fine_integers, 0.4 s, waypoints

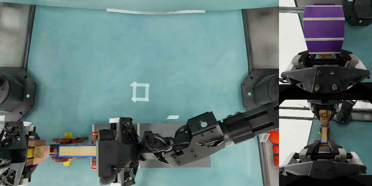R -174 104 170, -4 79 -61, 100 5 0, 31. L -181 286 136, -1 -1 -100, 100 3 -1, 63. Camera -131 8 668, 21 -1 -98, 0 -100 1
-17395,10363,16985,-16206,-17079,-8022,3066,-18080,28646,13561,21835,22569,-243,6260

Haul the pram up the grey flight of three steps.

-17690,12029,18651,-17193,-18108,-6743,0,-17683,28505,13340,21708,22536,-31,2146
